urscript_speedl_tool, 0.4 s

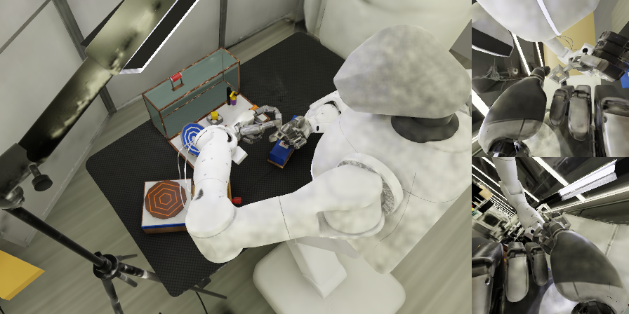R 139 836 587, -42 -66 -62, 61 -71 35, 21, tips -38 -83 197, -37 -110 197, -18 -77 99, 1 -78 93, 19 -85 82. L 128 793 612, 99 -8 -8, 11 46 88, 39, tips -50 74 198, -48 122 199, -21 74 101, -1 77 95, 18 83 84. Camera 1043, 0 86 52, 100 0 0

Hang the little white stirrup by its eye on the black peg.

speedl(in_tool([0.000, 0.000, 0.000, 0.00, 0.00, 0.00]), a=5) # right
rq_move(255) # right
set_thumb([0.000, 0.000, 0.000]) # right
set_index([0.000, 0.000, 0.000]) # right
set_middle([0.000, 0.000, 0.000]) # right
set_ring([0.000, 0.000, 0.000]) # right
set_little([0.000, 0.000, 0.000]) # right
speedl(in_tool([-0.008, -0.006, -0.026, 0.00, 0.00, 0.00]), a=5) # left
rq_move(144) # left
set_thumb([0.000, 0.000, 0.000]) # left
set_index([0.000, 0.000, 0.000]) # left
set_middle([0.000, 0.000, 0.000]) # left
set_ring([0.000, 0.000, 0.000]) # left
set_little([0.000, 0.000, 0.000]) # left
